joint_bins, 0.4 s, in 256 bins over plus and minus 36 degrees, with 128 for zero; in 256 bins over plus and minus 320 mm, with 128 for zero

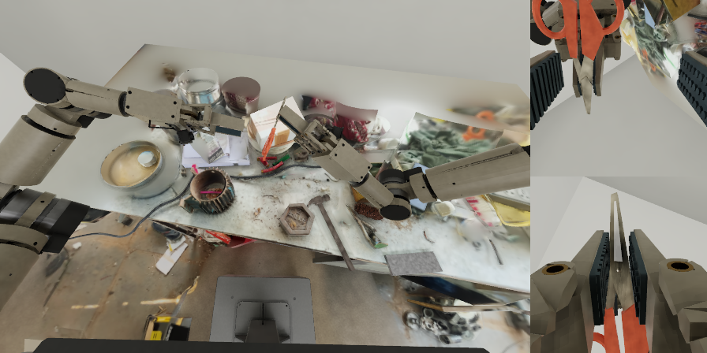R joints 16 78 127 85 -80 -83 54, 563 -37 336, 46 79 40, 50 14 -86, 11. L joints -12 79 -39 -63 64 -62 -3, 551 57 312, -2 -97 -26, 52 21 -83, 62. Base. Head 0 62. Camera 303 2 572, 47 0 -88, 2 -100 1

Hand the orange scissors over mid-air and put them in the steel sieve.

128 128 128 128 128 128 128 0 133 132 121 121 123 135 123 209 128 128 128 128 128
